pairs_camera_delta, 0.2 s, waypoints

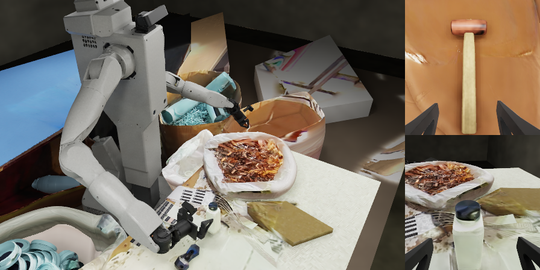R 1 313 1443, 69 -29 66, 72 38 -58, 84. L 286 -69 2487, 52 58 63, 34 53 -78, 59. Camera 1222, 0 -83 -56

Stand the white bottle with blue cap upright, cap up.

R: position x=+0 y=+0 z=+2 rotation rx=+0.5 ry=-0.9 rz=+0.1 grip=+1 | L: position x=+0 y=+0 z=+0 rotation rx=-0.1 ry=+0.0 rz=+0.0 grip=+1
